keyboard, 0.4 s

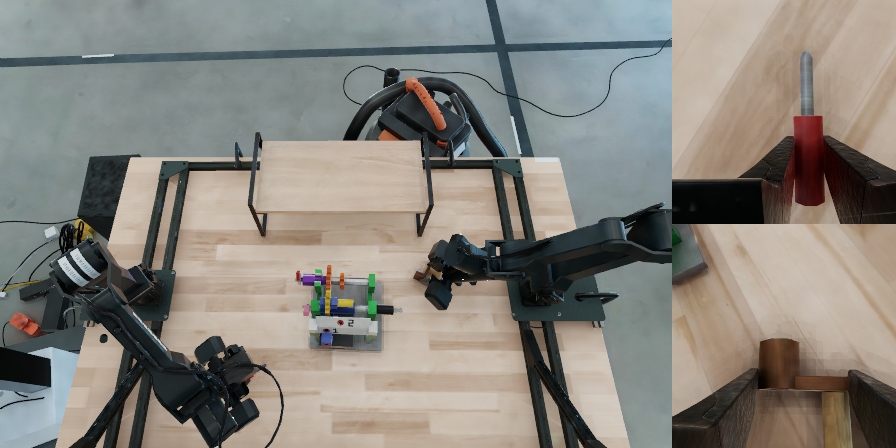R 205 1022 347, -58 79 20, 48 13 87, 48. L -223 995 101, 31 93 21, 54 1 -84, 15. Camera 1042, -2 90 43, 100 2 0

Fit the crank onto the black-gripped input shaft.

R> d1 r24 x12 L> x13
